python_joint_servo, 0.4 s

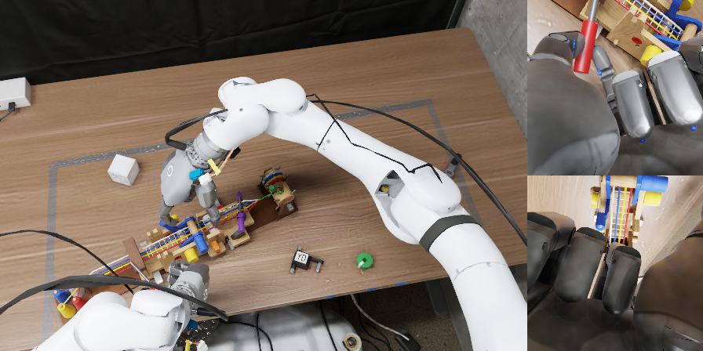R joints 15 -9 -66 -63 -12 44 65, 452 139 216, -14 -22 -97, -33 -91 25, 77, tips -73 -118 233, -71 -211 234, -30 -145 134, -9 -147 131, 10 -153 122. L joints 47 74 20 -151 54 -47 -66, 334 235 150, 51 66 -56, 47 -75 -46, 10, tips -56 159 220, -57 178 222, -30 153 127, -9 155 123, 10 161 115. Camera 47 80 1131, 46 -9 -88, -19 -98 0
right.servo_j([0.265, -0.159, -1.146, -1.093, -0.216, 0.776, 1.126])
right.gripper.move(0.077)
right.move_thumb(-0.073, -0.118, 0.233)
right.move_index(-0.071, -0.211, 0.234)
right.move_middle(-0.030, -0.145, 0.134)
right.move_ring(-0.009, -0.147, 0.131)
right.move_little(0.010, -0.153, 0.122)
left.servo_j([0.829, 1.292, 0.352, -2.634, 0.939, -0.826, -1.159])
left.gripper.move(0.010)
left.move_thumb(-0.056, 0.159, 0.220)
left.move_index(-0.057, 0.178, 0.222)
left.move_middle(-0.030, 0.153, 0.127)
left.move_ring(-0.009, 0.155, 0.123)
left.move_little(0.010, 0.161, 0.115)

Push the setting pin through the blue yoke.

right.servo_j([0.327, -0.156, -1.240, -1.065, -0.175, 0.769, 1.073])
right.gripper.move(0.080)
right.move_thumb(-0.073, -0.119, 0.234)
right.move_ring(-0.009, -0.147, 0.130)
left.servo_j([0.530, 1.058, 0.804, -2.547, 0.950, -1.006, -1.318])
left.gripper.move(0.000)
